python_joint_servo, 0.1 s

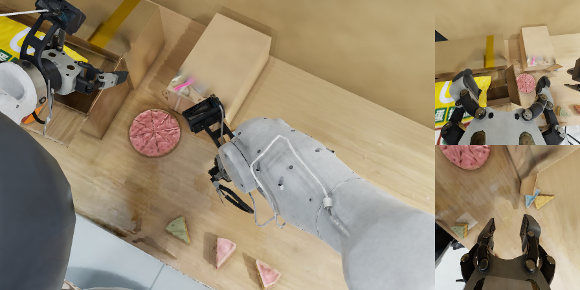R joints 16 -79 -47 -82 17 3 29, 450 -18 61, 18 28 -94, 87 -50 2, 55. L joints 88 -59 -82 -126 63 17 -56, 465 253 215, 82 -10 -56, -12 -99 0, 120. Camera 154 -152 965, 33 18 -93, 48 -88 0
right.servo_j([0.271, -1.384, -0.827, -1.432, 0.305, 0.053, 0.504])
right.gripper.move(0.055)
left.servo_j([1.530, -1.035, -1.438, -2.202, 1.103, 0.294, -0.970])
left.gripper.move(0.120)

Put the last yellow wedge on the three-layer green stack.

right.servo_j([0.237, -1.420, -0.844, -1.259, 0.260, -0.117, 0.519])
right.gripper.move(0.056)
